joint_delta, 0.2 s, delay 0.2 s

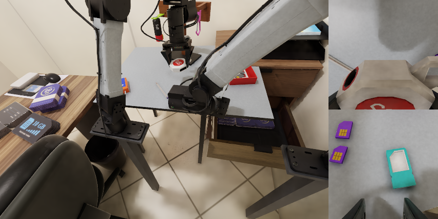R joints 82 116 64 -44 45 97, 164 -13 23, 70 -17 -70, -23 -97 0, 38. L joints -25 114 94 -78 7 -21, 300 148 105, -19 -5 -98, -5 -100 6, 72. Camera -241 4 438, 62 29 -73, 28 -95 -14

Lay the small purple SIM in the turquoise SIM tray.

R387541735368373455490 L500500500500500500459
